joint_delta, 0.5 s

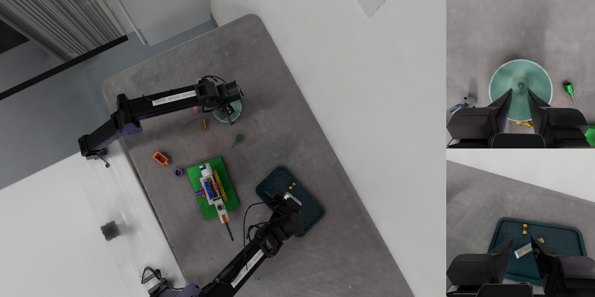R joints 5 127 98 -15 -15 -11, 590 -205 80, 65 28 -71, 39 -92 -1, 35. L joints -11 143 137 -67 -2 -12, 542 212 60, 27 1 -96, 1 -100 -1, 27. Camera 413 -17 936, 5 10 -99, 88 -47 0

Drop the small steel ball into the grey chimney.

R498540526527510458501 L499505504497509503499
